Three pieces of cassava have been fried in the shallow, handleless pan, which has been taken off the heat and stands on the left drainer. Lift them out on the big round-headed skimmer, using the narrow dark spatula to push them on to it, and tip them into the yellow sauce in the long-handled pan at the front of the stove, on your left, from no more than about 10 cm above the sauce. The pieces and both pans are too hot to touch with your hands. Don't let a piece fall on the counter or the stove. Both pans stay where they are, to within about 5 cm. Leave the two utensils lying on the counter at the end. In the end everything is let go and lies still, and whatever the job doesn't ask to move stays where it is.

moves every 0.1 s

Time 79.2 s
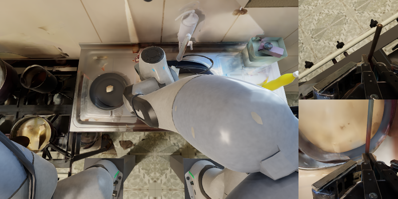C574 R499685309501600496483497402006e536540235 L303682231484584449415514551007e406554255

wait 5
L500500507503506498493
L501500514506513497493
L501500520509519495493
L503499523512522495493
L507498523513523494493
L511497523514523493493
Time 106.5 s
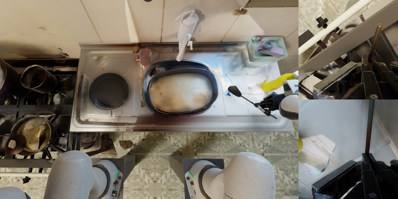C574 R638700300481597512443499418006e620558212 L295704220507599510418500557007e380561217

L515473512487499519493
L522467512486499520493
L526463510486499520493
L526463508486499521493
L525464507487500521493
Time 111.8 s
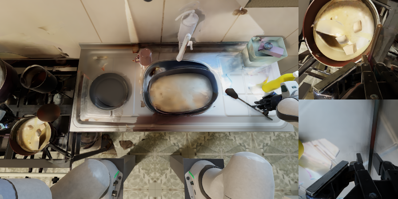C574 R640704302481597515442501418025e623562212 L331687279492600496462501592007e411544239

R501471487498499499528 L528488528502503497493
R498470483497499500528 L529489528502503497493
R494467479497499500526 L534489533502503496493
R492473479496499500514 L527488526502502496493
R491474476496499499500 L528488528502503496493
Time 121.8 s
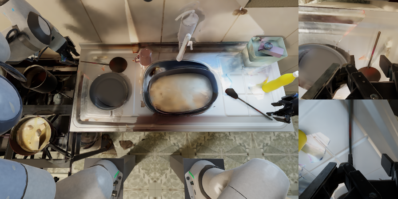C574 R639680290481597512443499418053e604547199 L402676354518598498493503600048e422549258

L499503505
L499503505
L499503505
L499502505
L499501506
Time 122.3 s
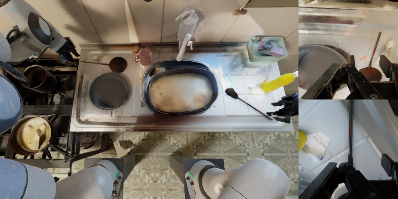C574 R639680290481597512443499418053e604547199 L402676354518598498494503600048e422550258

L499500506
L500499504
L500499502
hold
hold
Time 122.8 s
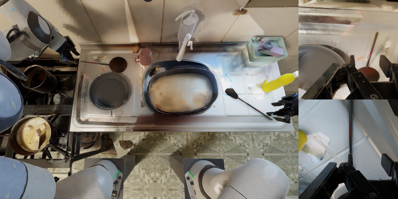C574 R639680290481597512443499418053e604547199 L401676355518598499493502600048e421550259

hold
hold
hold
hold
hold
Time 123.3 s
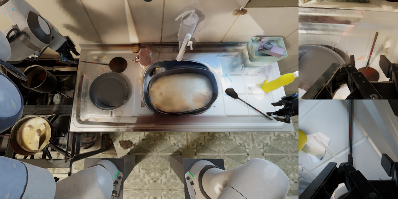C574 R639680290481597512443499418053e604547199 L401676355518598499493502600048e421550259

hold
hold
hold
hold
hold
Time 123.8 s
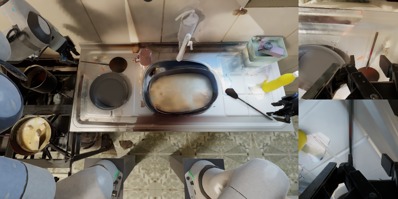C574 R639680290481597512443499418053e604547199 L401676355518598499493502600048e421550259

done
